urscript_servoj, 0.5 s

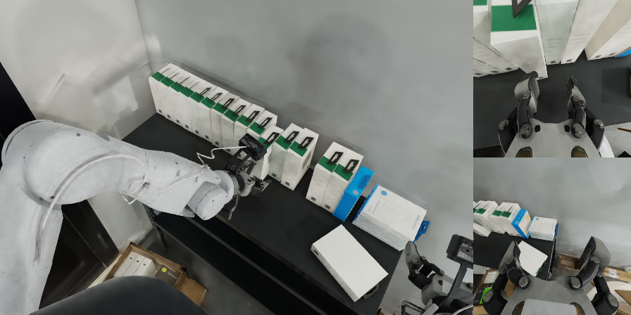R joints -52 -74 88 -121 -71 5 76, 557 -238 248, 95 14 -29, 15 -99 -1, 120. L joints -44 -75 74 -96 -69 10 20, 614 192 83, 81 -14 -57, -17 -99 0, 50. Camera 163 -51 812, 51 36 -78, 58 -82 0
servoj([-0.8994, -1.3001, 1.5398, -2.1063, -1.2362, 0.0842, 1.3248]) # right
rq_move(0) # right
servoj([-0.7736, -1.3165, 1.2875, -1.6816, -1.1989, 0.1713, 0.3438]) # left
rq_move(148) # left

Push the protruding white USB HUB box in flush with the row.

servoj([-0.6603, -1.3473, 1.2871, -1.4785, -1.1460, 0.0807, 0.2669]) # left
